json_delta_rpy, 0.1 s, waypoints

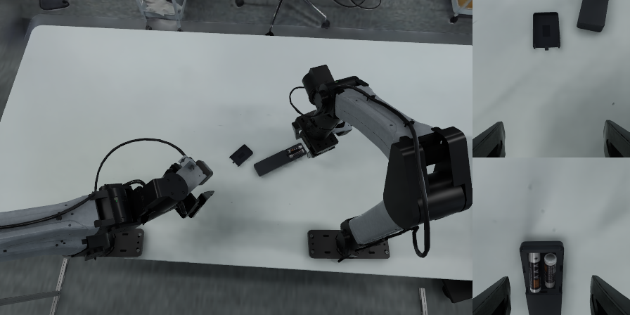R 253 -213 51, -6 11 -99, -89 -45 1, 58. L 139 63 81, 47 -53 -71, -74 -67 1, 70. Camera -50 -30 817, 33 0 -94, 1 -100 0

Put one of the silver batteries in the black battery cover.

{"right": {"position": {"x": 0.4, "y": 0.7, "z": 0.2}, "rotation": {"roll": 0.5, "pitch": 0.3, "yaw": -0.2}, "grip": 0.60}, "left": {"position": {"x": 1.5, "y": 3.2, "z": 3.6}, "rotation": {"roll": -0.7, "pitch": -1.8, "yaw": 1.2}}}
